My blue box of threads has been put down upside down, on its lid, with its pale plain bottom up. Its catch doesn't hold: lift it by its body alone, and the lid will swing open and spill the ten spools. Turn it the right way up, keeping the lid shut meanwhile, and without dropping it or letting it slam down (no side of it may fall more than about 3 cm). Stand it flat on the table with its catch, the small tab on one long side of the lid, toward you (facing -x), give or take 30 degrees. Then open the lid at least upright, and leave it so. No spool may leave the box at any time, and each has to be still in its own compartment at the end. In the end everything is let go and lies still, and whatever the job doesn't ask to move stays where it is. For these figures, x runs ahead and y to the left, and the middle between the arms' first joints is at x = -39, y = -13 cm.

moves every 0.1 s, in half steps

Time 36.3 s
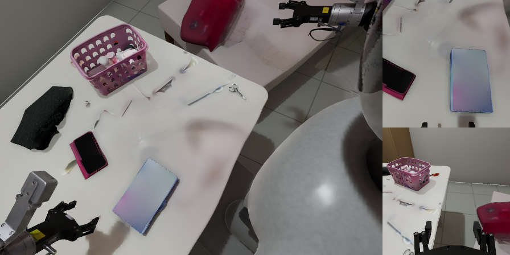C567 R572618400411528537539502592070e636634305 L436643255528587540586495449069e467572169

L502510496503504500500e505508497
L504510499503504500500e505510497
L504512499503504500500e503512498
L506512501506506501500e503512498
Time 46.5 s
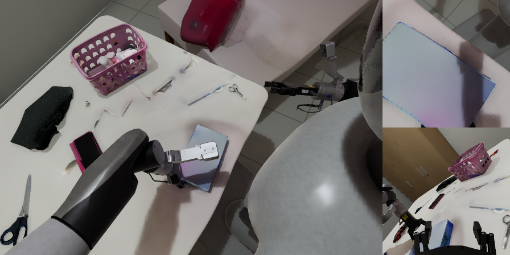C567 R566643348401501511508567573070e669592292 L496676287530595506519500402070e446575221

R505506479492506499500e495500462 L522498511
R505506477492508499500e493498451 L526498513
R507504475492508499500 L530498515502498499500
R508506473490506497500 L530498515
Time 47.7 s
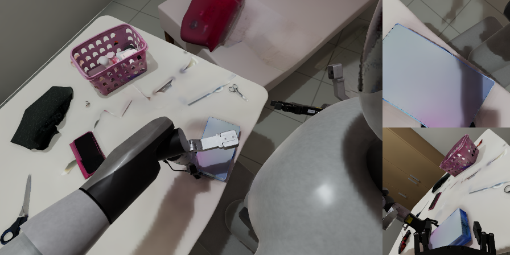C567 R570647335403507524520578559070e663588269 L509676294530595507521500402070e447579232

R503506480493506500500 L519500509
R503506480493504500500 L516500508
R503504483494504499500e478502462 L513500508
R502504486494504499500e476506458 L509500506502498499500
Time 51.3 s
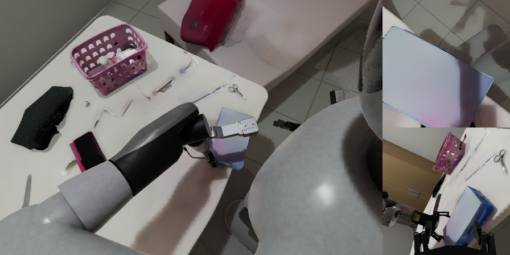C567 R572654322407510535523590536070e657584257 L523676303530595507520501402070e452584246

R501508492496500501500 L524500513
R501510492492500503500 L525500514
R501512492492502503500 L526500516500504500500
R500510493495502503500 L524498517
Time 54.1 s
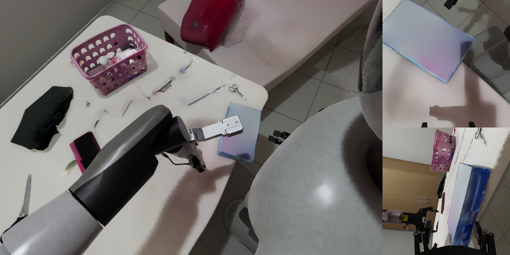C567 R572665315407507537513598513070e658591261 L509664296531595510529501404070e447575229

R499506498e505508511 L475494481500496500500
R499506498498500504500e506508513 L475494481
R498506497498500504500 L476492480499498498500
R496506498 L475492481
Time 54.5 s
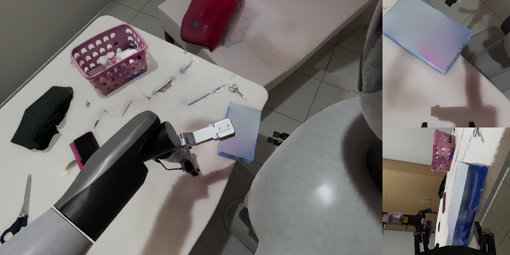C567 R572666314407506537511599512070e658592263 L505662293531594511531500405070e446573223

R497506500497500502500 L473494480500496500500
R497506500 L475494481
R499504498497500502500 L476494480498498501500
R499504498 L476494480498496501500
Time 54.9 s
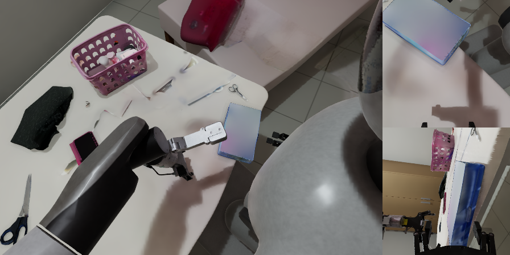C567 R571668314407506537510599510070e658594263 L499661290531594511534500406070e446571216

R497506500497500502500 L476496480
R496506498 L476496480
R496506498497500502500 L476496480500498500500
R497506500 L476494480500496500500
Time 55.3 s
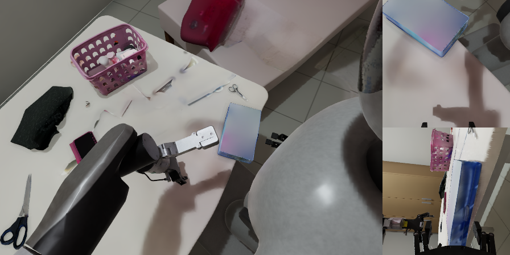C567 R571669314407506537509599508070e658595263 L495660287531594512535501406070e446570211

R497506500498502504500 L476494480
R499506498 L476496480499496498500
R496506498497500502500e503506508 L476498480
R497506500e504506509 L476498480
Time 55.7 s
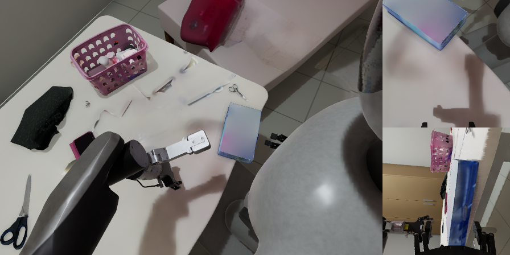C567 R570670313407505537507600505070e658596264 L490659283531594512537500407070e448569204

R497506500497500502500 L475496481500496500500
R497506500 L473496480
R496506498 L473498480
R497506500497500502500 L473498480500496500500
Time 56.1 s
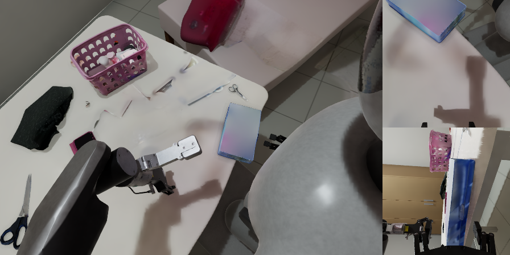C567 R570672313407505537507600504070e657597264 L485658280531594513539500408070e449569199

R497506500 L473498480
R497506500497500502500 L476498480498496501500
L486498488
R497502500 L487500489
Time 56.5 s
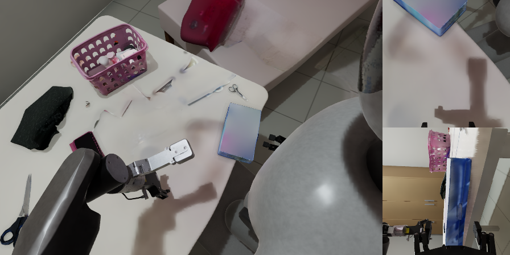C567 R570672313407505537506600502070e657598264 L482658277531594514541500409070e450568195

R497502500500500503500 L485500486499498498500
R497504500 L481500484
R497504500497500502500 L482500485
R497504500 L485500486500498500500
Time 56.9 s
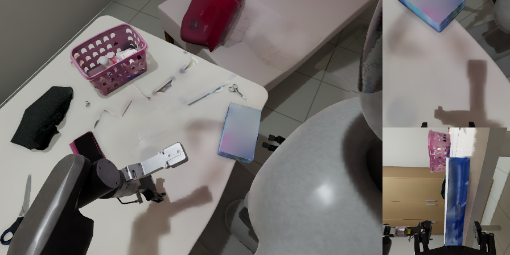C567 R569673313407504537504600501070e657599265 L479657275531594514542500409070e452568192

R497504500 L486500488
L489500488
R497502500 L490500490498498501500
R497504500498500501500 L490500490
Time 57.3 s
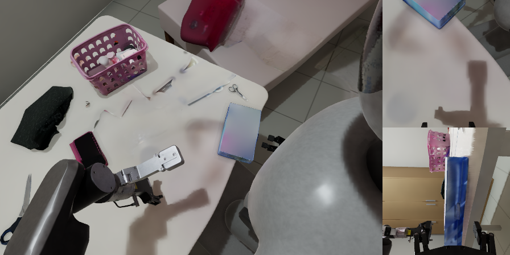C567 R569674313407504537504600500070e657600265 L477657273531594514543500410070e453568189

Re504504509 L490502490
Re504504509 L491502491
L491500491500498500500
R500504500498500501500 L491500491
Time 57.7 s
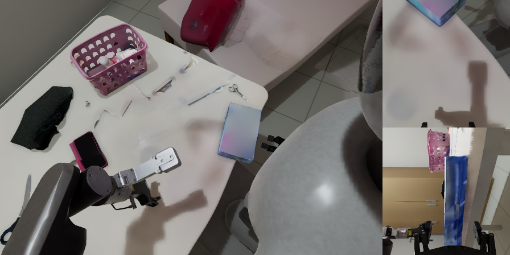C567 R569674313407504537504600499070e657600266 L475657272531594515544500410070e453568188

L493500490
L494500492
R498500501 L493502493e500490497
R497502500 L493502493e500490497
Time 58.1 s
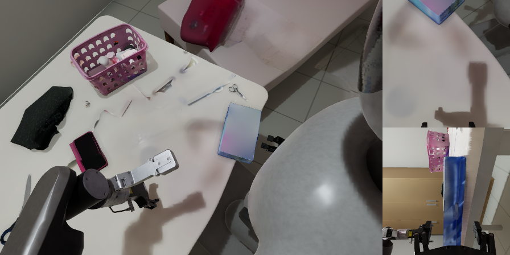C567 R569674313407503537503600499070e657601266 L474657271531594515544500410070e454568187

L491498494500498500500
R500502500498500501500 L493498493
R500502500 L494500492
L495502493
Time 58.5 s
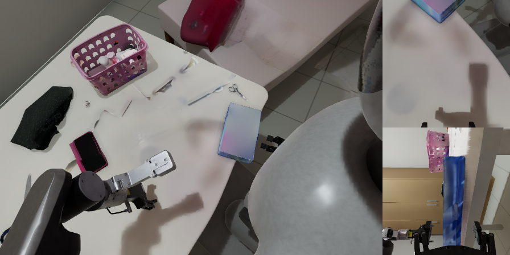C567 R568675313407503537503600499070e657601266 L473657270531594515545500410070e454567186

L497502495
L498500494
L499500496
hold
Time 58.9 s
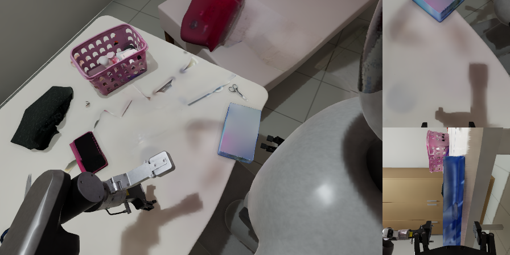C567 R568675313407503537503600498070e657602267 L472657270531594515545500411070e454567186

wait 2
R483502507501492502500
R468502513501484502500
R475500513501488502500
R478498511501494502500
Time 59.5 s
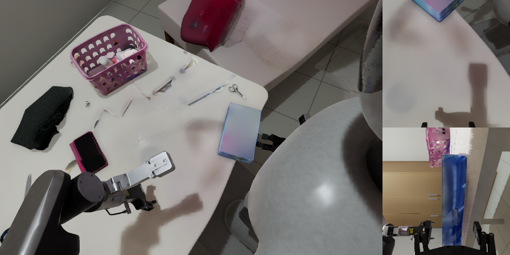C567 R565675314405502531502600498070e657604270 L472657270531594515545500410070e454567186

R477500509
R476496507
R482496505
R485498503500498500500
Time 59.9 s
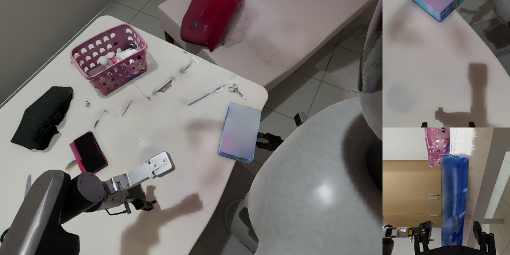C567 R561675316405502530502600498070e657606271 L472657270531594515545500411070e454567186

R490498503
R490498503
R490498503
R488498504
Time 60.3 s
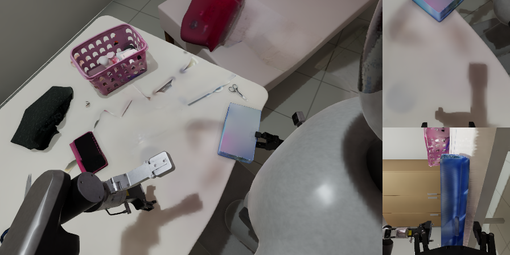C567 R559676316404503529502600498070e656607271 L472657270531594515545500411070e454567186

R488498504
R491498501
R496498501501500502460
R497498500501500502460
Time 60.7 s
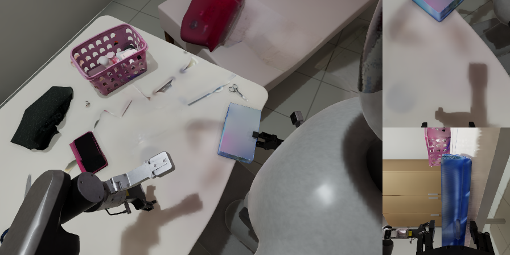C567 R557675317404502529501600498049e656608271 L472657270531594515545500411070e454567186

R497500500502500499460
R499500498502500499460
R500500500500500500463
R500500500500500500463
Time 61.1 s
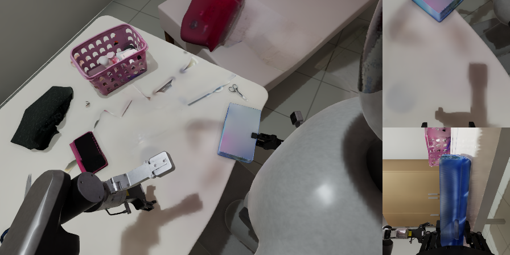C567 R557675317404502529502600499037e656608271 L472657270531594515545500411070e454567186

R500500500500500500463
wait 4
R485454510514500492490
R472410522530502486490
R456398538536506489490
R442416546535508487490
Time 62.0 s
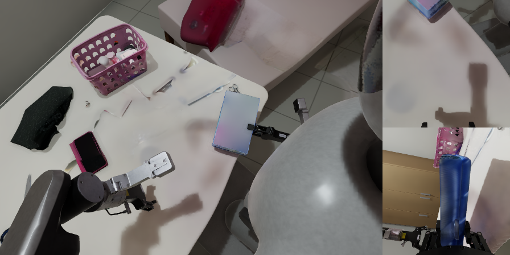C567 R550662322405506532512597519037e657602268 L472657269531594515545500411070e454567186

R441434549530510491490
R446448545527508493490e478522483
R447458543524508493490
R466468529513506498490
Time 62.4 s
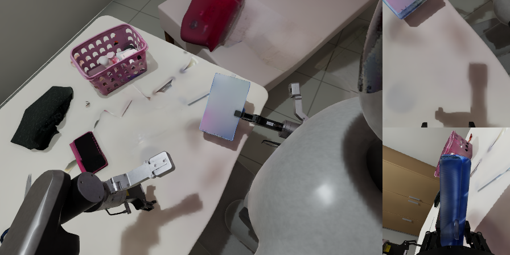C567 R540653330408507538521592534037e654605265 L472657269531594515545500411070e454567186

R464472528513506498490
R453476538519508492490
R442464546523508494490e478548521
R460472533515504497490e490534524
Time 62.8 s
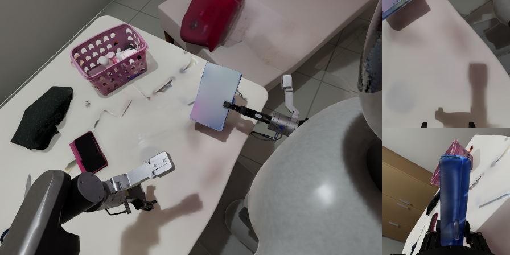C567 R532650337410508544529585543037e650612266 L472657269531594515545500411070e454567186

R458474530515504497490
R449478539519508492490
R440470547521508492490
R457474533515504497490e479540532
